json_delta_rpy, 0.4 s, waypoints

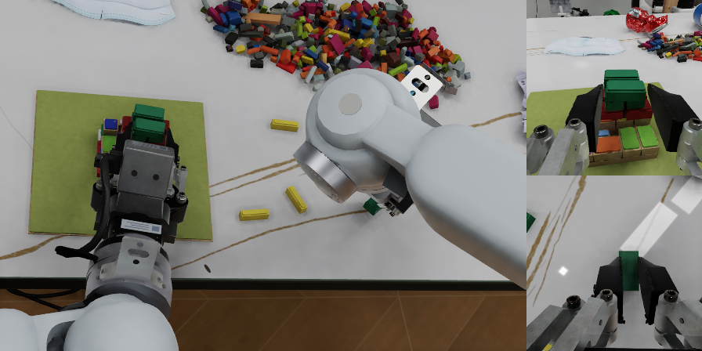R 540 -442 29, 32 -43 -84, -80 -60 0, 15. L 599 -179 64, 96 -21 -18, -21 -98 0, 39. Camera -15 -13 854, 55 -28 -78, -16 -96 23

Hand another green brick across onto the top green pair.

{"right": {"position": {"x": 6.7, "y": 38.2, "z": 38.6}, "rotation": {"roll": -1.5, "pitch": -2.3, "yaw": 13.3}, "grip": 0.00}, "left": {"position": {"x": -11.2, "y": -1.5, "z": 23.3}, "rotation": {"roll": 1.1, "pitch": -1.3, "yaw": -12.9}}}
